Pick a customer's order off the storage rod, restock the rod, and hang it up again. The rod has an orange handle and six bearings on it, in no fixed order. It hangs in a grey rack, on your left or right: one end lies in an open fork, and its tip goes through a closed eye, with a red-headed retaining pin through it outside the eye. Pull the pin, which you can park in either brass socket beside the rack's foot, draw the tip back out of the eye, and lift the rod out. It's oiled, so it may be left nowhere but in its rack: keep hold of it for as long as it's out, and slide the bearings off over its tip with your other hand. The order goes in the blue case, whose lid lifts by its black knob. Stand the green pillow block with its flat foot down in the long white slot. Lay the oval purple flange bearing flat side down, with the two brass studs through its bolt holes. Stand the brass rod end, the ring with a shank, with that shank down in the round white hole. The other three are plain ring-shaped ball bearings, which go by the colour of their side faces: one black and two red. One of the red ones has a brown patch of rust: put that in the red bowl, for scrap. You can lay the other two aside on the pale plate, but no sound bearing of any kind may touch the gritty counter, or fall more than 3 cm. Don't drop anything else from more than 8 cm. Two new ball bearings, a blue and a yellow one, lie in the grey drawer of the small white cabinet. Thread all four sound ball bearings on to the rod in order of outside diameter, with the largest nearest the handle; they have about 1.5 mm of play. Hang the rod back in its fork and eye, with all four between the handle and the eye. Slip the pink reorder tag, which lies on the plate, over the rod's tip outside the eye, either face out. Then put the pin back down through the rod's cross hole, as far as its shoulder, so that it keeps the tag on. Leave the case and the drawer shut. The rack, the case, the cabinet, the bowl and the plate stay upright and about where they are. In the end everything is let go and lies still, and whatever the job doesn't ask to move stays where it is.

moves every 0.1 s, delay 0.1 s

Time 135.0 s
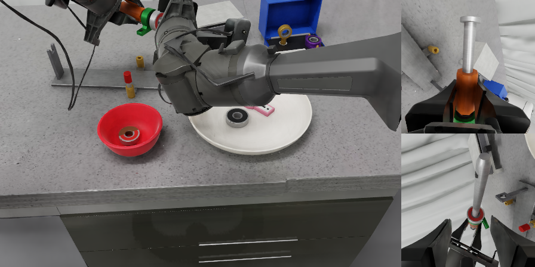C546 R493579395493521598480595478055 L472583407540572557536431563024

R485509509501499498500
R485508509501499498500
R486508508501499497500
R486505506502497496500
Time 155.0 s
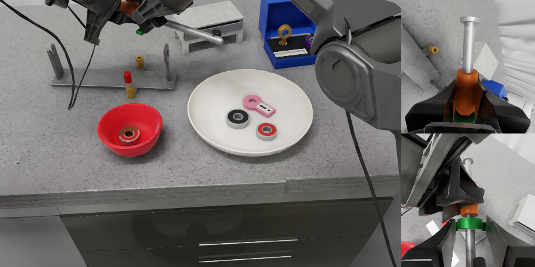C546 R474581410437568537554504584042 L472583407540572557536431563024

R500500499500500500460
R500499499500500500467
R500499500500500500467
R500499500500500500467
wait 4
R505499497
R509499494
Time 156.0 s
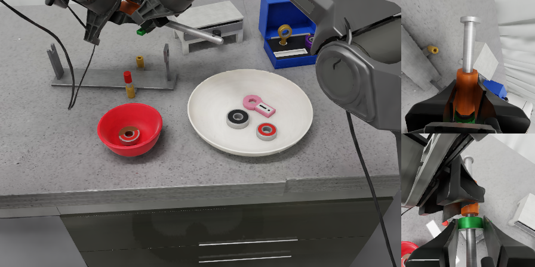C546 R474582409437568537554504584033 L472583407540572557536431563024

R520500486
R528501479
R521500484
R522500484
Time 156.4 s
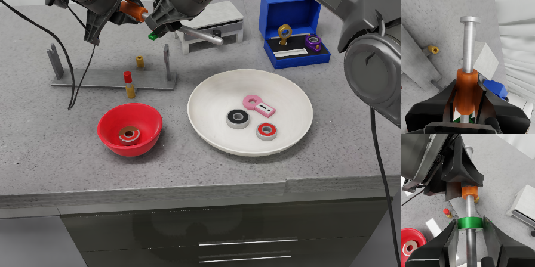C546 R482581404437568537553503584033 L472583407540572557537431563024

R525501481
R520501485
R522501484499501501490
R525502481
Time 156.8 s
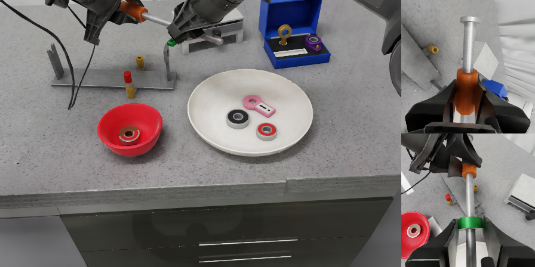C546 R489581398437568537553503585033 L472582407540572557536431563024

R519502486
R521502484
R525503481
R519504486
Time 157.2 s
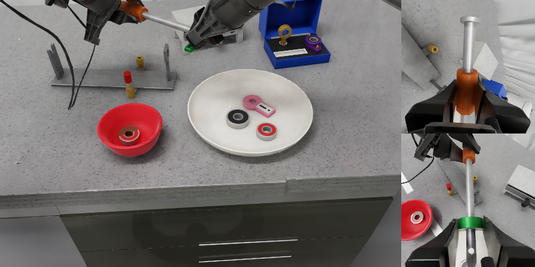C546 R498580392437568538554502584033 L472582407540572557536431563024

R521505485
R525506481498500501490
R519506486
R521507484496500501490
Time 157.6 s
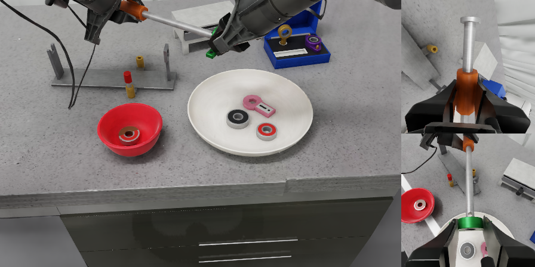C546 R505578387437567540554501584033 L472582407540572557535431563024

R525510480495500501490
R520515484494499500490
R509516491493499500490
R501516497493499501490
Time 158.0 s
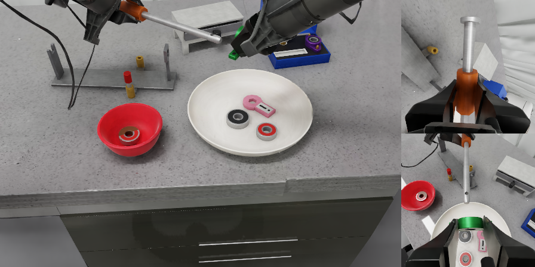C546 R513575382437566542554498584033 L472582407539572557537431562024

R513520505494505502490
R527522511495511503490
R530522515496513503490
R529521524498514504490
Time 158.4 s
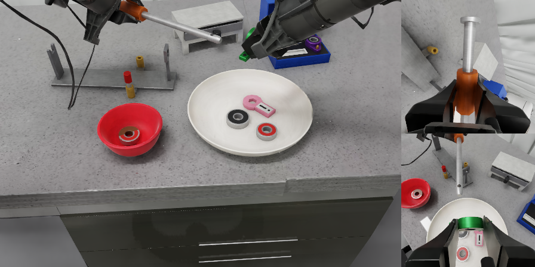C546 R520577384440565547561498579033 L472582407539572557537431562024

R526522531498515504490
R525523534498515504490
R524527538497515505490
R524530541497516505490
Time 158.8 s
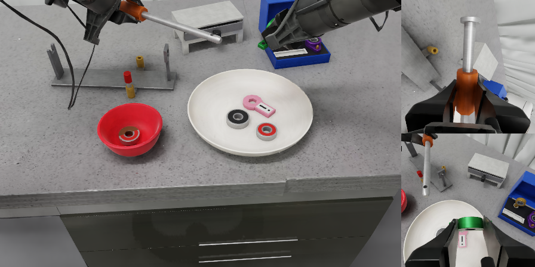C546 R529577394447560560572495569033 L472582407539572557537431562024

R523530540497516505490
R523530541498516505490
R524529542498517505490
R523527541499517505490
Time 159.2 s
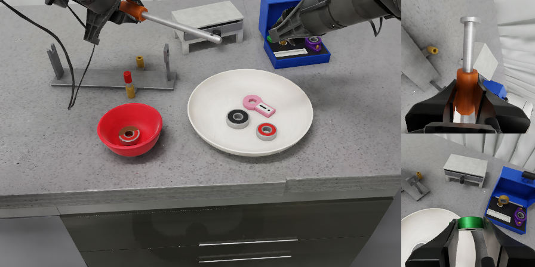C546 R535582404454558568581496558033 L472582407539572557537431562024

R522527542500517505490
R522527543501517505490
R520527541501516505490
R518530535501516504490
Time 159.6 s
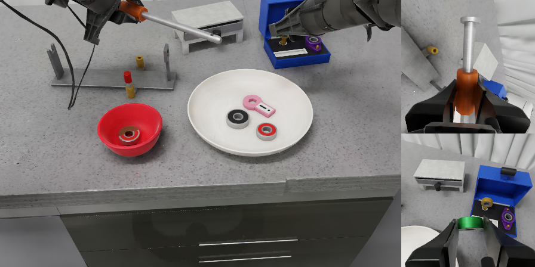C546 R542587417465554576590498543033 L472582407539572557537431562024

R515531529501514504490
R511529524501512503490
R508527520500510502490
R506523515500507501490
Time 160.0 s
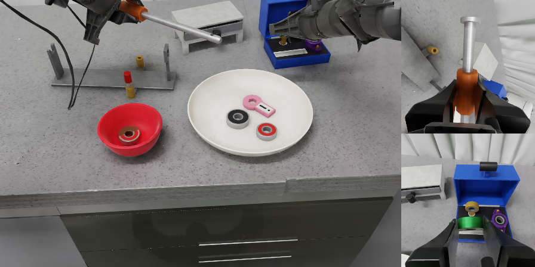C546 R548594426475550583596502528033 L472582407539572557537431562024

R504522510496504500490
R502520507494501499490
R500519505492500499490
R499519503491499498490
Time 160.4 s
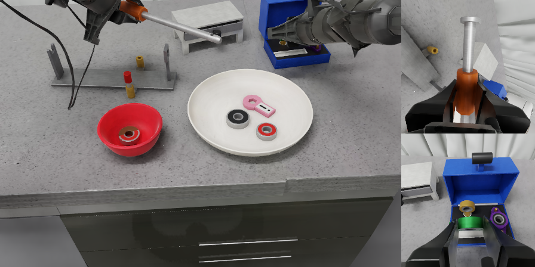C546 R550598428479552583597503523033 L472582407539572557537431562024

R500520502491500498490
R500519503492500498490
R500517503493500498490
R501513503496499498490
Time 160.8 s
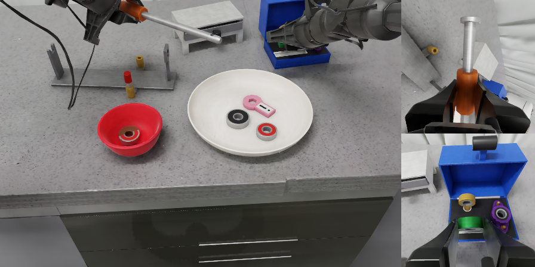C546 R549603428480560578597504522033 L472582407540572557537431562024

R501510503498499498490
R501508504
R501507504
R501507504
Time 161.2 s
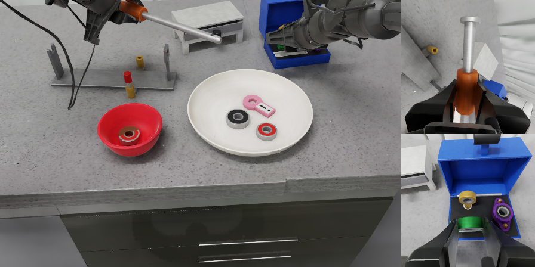C546 R549604428480561577597504522033 L472582407540572557537431562024

R501507504
R501506503
R501503502
hold
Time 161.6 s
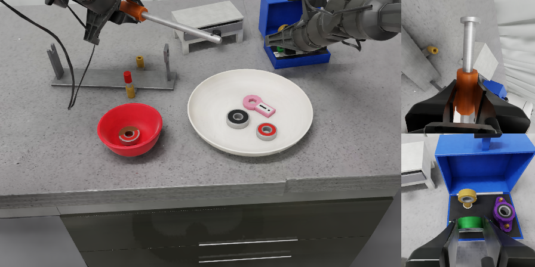C546 R549606428480562576597504523033 L472582407540572557537431562024

hold
hold
hold
hold
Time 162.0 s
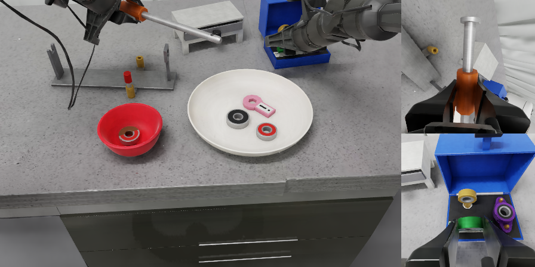C546 R549606429480562576597504523033 L472582407540572557537431562024

R500502501499500499490
R499505502498499499490
R499505502
R499504500
R499503498
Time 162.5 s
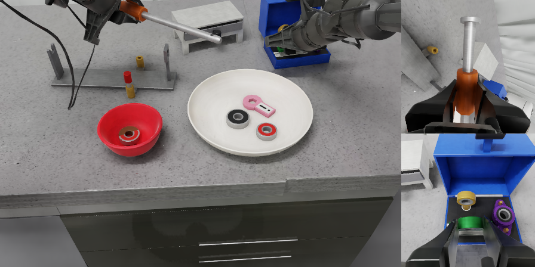C546 R549607430480562576597502524033 L472582407540572557537431562024

R499502497
R499502497
R499502497
R499502498
R499501498
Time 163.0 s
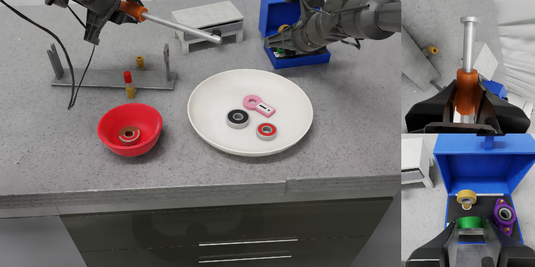C546 R549607430480563575597502524033 L472582407540572557537431562024

hold
hold
hold
R499502499499500501490
R498505499
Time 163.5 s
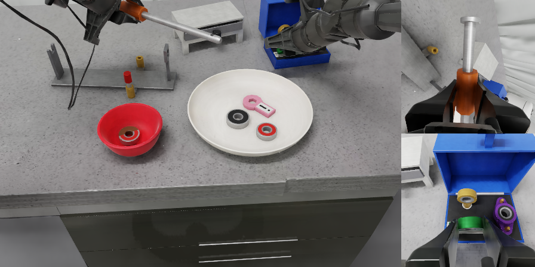C546 R549608429480563575597503524033 L472582407540572557537431562024

R499507499498499501490
R499509499
R499510499497499499490
R500511499
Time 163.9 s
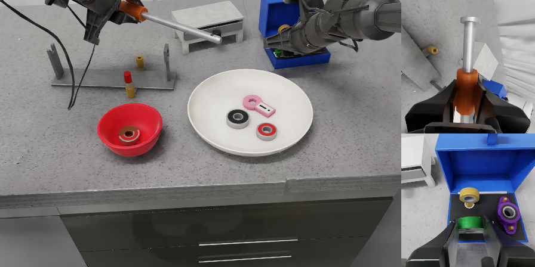C546 R548608429478564574597504525033 L472582407540572557537431562024

R500509499
R501507499
R500507499
R501507499
R501507500
R501507500
R500507499
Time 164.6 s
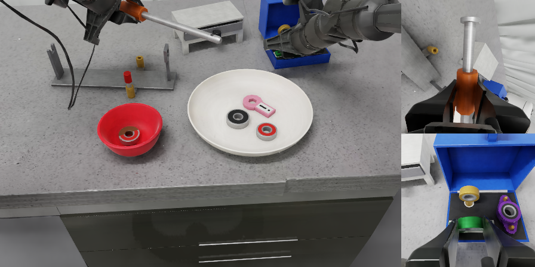C546 R548609429479564574597504525033 L472582407540572557537431562024

R500506499
R500504499
R500504499
R500504498
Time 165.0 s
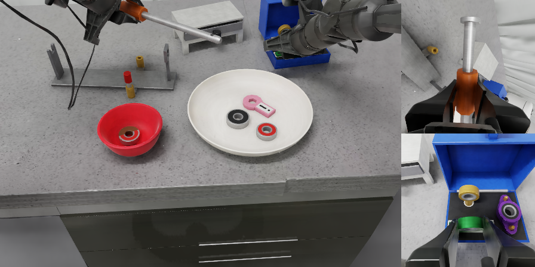C546 R549610429479565573597503525033 L472582407540572557537431562024

R500503497
R500503497
R500503497
R500503497
R500502497
R500503497
R500503497
R500502498
R500502498
R500502498
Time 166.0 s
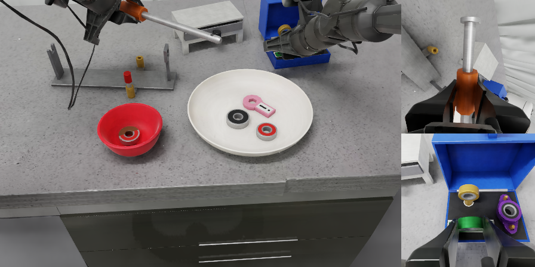C546 R549610429479564574597503524033 L472582407540572557537431562024

R500502498
R500502498
R500502498
R499502498
R499502498
R500502499
R500502499
R500501499
R499501499
R499502499
R500501499
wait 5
R499501499499500500514
R499501499500500500513
R500501500500500501511
R501497504
R501497503
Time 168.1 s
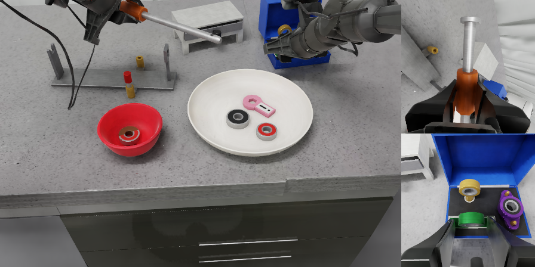C546 R548611428478566572597504526045 L472582407540572557537431562024

R500497503
R502490501
R502482499
R502476496
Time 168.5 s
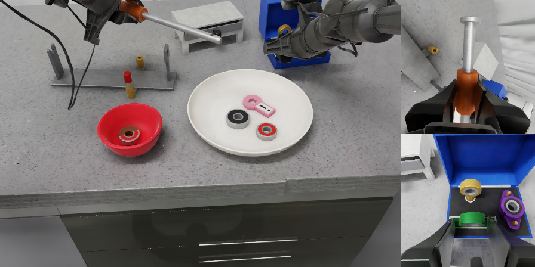C546 R548611427478566572597504526045 L472582407540572557537431562024

R502470495
R506452501510502501505
R509438506518502502505
R512431516523503503500
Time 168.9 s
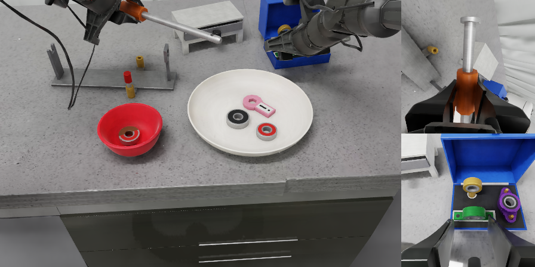C546 R548606425478567571596504526048 L472582407540572557537431562024

R516429525526503503500
R515444528522503502500
R513455527519503501500
R510463524515504501500
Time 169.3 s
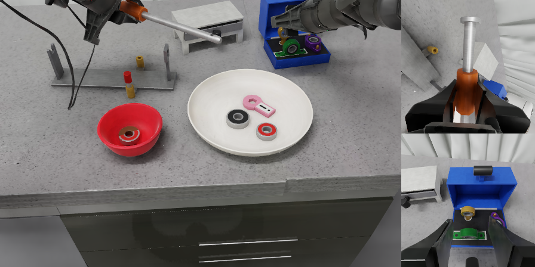C546 R549591431475551582596503528049 L472582407540572557537431562024

R510471521512504501500
R510474518511504502500
R509474517511503501500
R509474516510503501500
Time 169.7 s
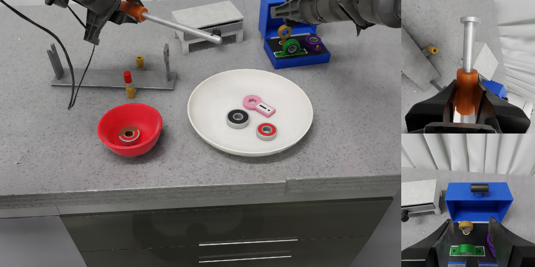C546 R549588435474545586596503527049 L472582407540572557537431562024

R510474516510503501500
R509475513508503501500
R508477509507503501500
R507478506506502501500
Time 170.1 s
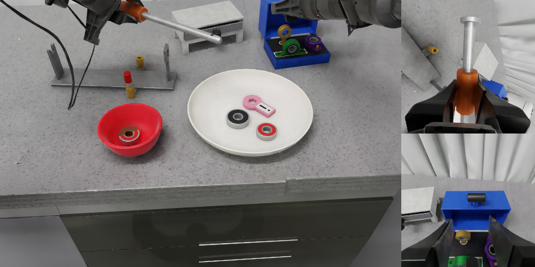C546 R550587438475541588596502526049 L472582407540572557537431562024

R506478505506502501500
R505479505505502501500
R505480505505502501500
R504483503504501501500
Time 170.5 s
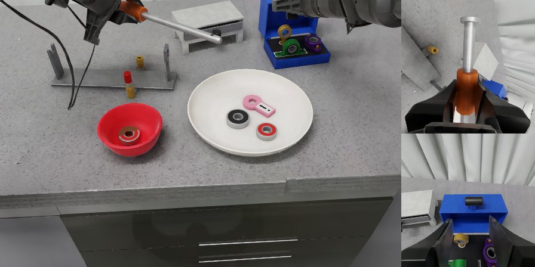C546 R551584439476539589597501525049 L472582407540572557537431562024

R503488502
R501492500
R499494500
R499495499
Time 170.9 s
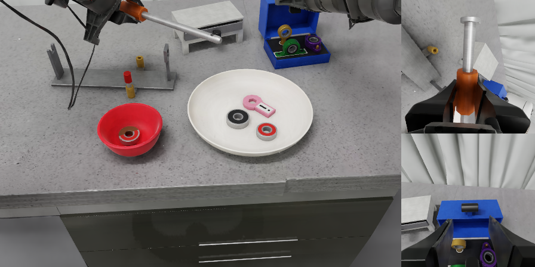C546 R552582440477537590597501524049 L472582407540572557537431562024

R499497499
R499498499
hold
hold
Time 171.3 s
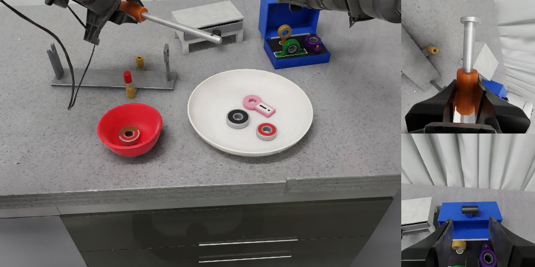C546 R552581439477536590597501524049 L472582407540572557537431562024

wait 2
R498503508
R497505513
R496508516
R496511512
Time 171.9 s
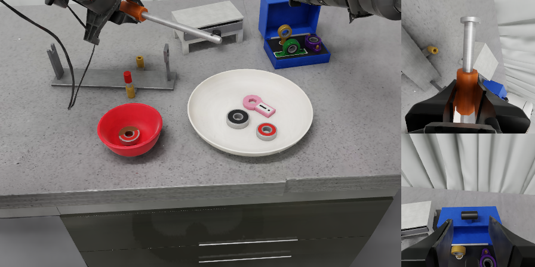C546 R552580442477535591597501524049 L472582407540572557537431562024

R496511510
R495509509
R495508510
R495508510
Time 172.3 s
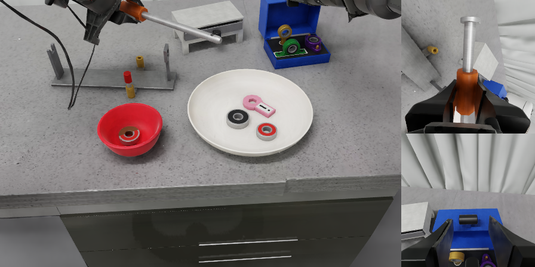C546 R552582446477536590597501524049 L472582407540572557537431562024

R495508509
R495507509
R496506507
R496504505
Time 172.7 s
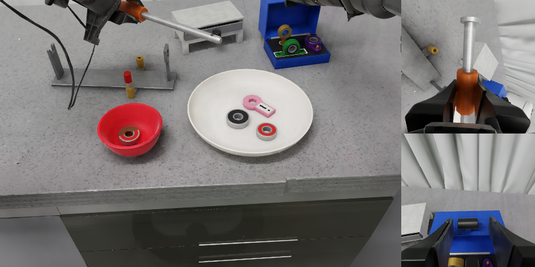C546 R552584448477537590597501524049 L472582407540572557537431562024

R497503502
R497502502
R497502502
R497502501
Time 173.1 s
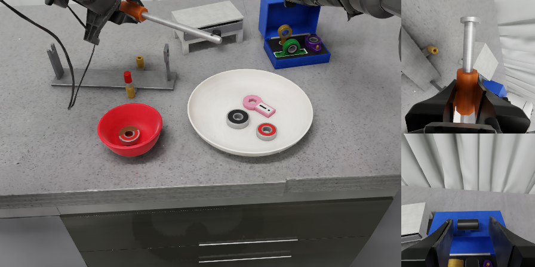C546 R552584448477537590597502525049 L472582407540572557537431562024

R498501501
R499500501501501500485
R501500501501501500485
R502500501501501500492
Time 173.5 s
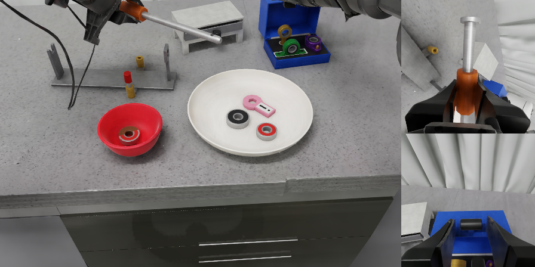C546 R551585449476537590597502525036 L472582407540572557537431562024

hold
hold
hold
R500501499499500500464
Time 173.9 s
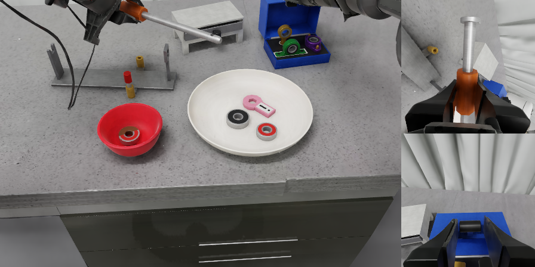C546 R551584449477536590597502524036 L472582407540572557537431562024

R500502499499500500464
R500502499499500500473
R500502499499499500473
R499502499499499500473
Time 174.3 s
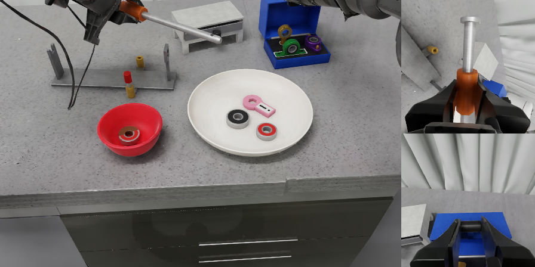C546 R551584449477536590597502524028 L472582407540572557537431562024

R499502499
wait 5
R500500489497500500490
R502499479495500499490
R503501471493500499490
R504504469493500499490
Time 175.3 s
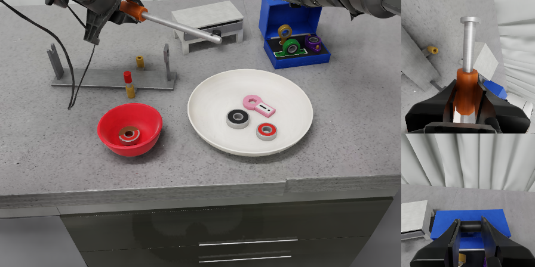C546 R552584444477541588597502524028 L472582407540572557537431562024

R504507470493500499490
R504510471493500499490
R503513473494500499490
R503515475494501499490
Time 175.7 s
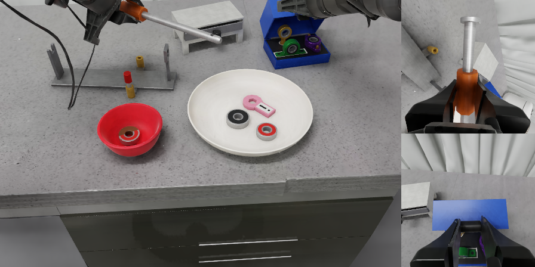C546 R553589433477550584597503525028 L472582407540572557537431562024

R503517478494501499490
R504519479494501499490
R504520483495501499490
R503521485495501499490
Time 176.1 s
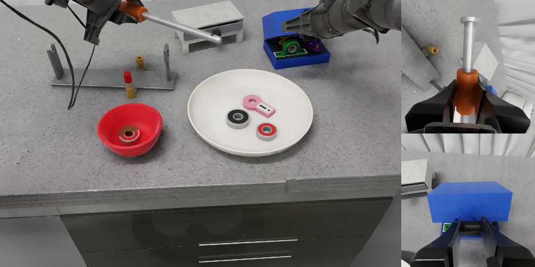C546 R555598425478558578597503525028 L472582407540572557537431562024

R502511492
R501511495499501500490
R501512496499501500490
R502514496498501500490
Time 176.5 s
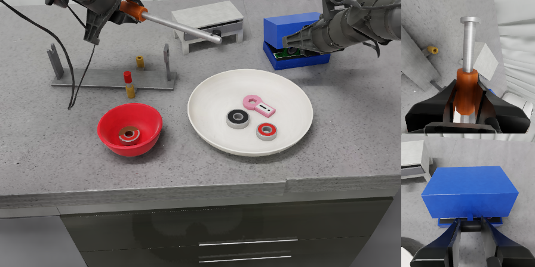C546 R555603421478563575597504525028 L472582407540572557537431562024

R501510499
R502510501499502500490
R502512502
R502514502498502500490
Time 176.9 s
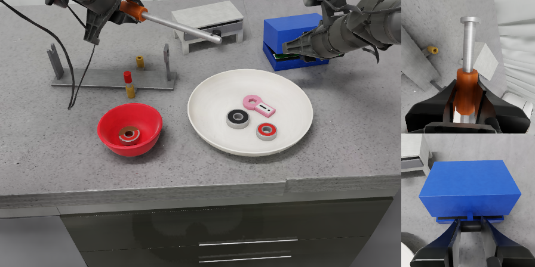C546 R555605420478564574597504526028 L472582407540572557537431562024

R501515502
R501514503498502500490
R502515503
R502513504499502500490
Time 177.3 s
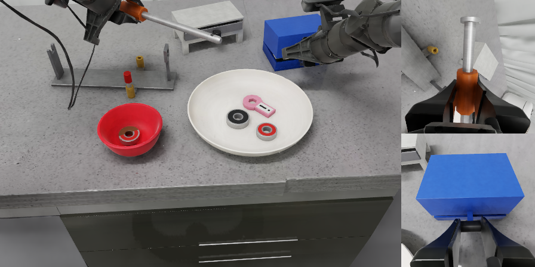C546 R555608419478566572597504526028 L472582407540572557537431562024

R502509504
R501506505
R502505505
R502504505
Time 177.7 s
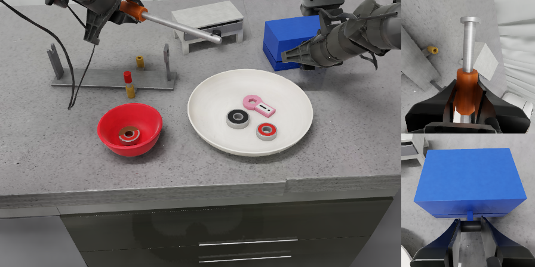C546 R555610419478567571597504526028 L472582407540572557537431562024

R502504505
R502502505
R502501505502502500521
R502501504501502500521
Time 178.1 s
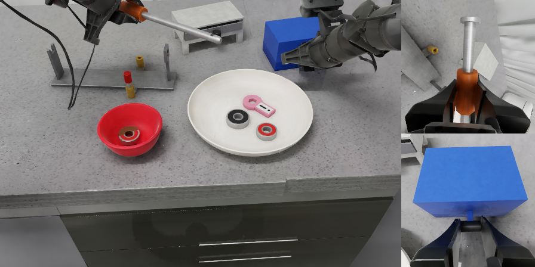C546 R555611419479567571597504525029 L472582407540572557537431562024

R502500503501501500517
hold
R499497500
R499497499
